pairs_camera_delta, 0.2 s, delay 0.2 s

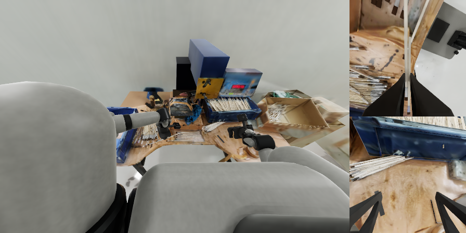R 408 84 655, 10 -10 99, 98 -15 -11, 90. L -68 146 669, 1 71 71, 37 65 -66, 8. Base. Camera 643, 0 -70 -72

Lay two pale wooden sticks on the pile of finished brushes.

R: position x=+0 y=+0 z=+0 rotation rx=+0.1 ry=+0.0 rz=+0.0 grip=-1 | L: position x=-49 y=-3 z=+2 rotation rx=+0.3 ry=-3.6 rz=-3.4 grip=-8
